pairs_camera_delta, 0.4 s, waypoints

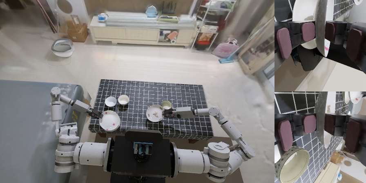R 247 217 1372, -83 13 53, -51 -54 -66, 17. L -334 244 1357, 81 49 34, 52 -32 -79, 17. Camera 1388, 1 -54 -84

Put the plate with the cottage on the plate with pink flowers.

R: position x=-2 y=+2 z=-1 rotation rx=+0.2 ry=-0.2 rz=+0.1 grip=-1 | L: position x=+0 y=+13 z=+25 rotation rx=+0.0 ry=+0.3 rz=+0.0 grip=-1
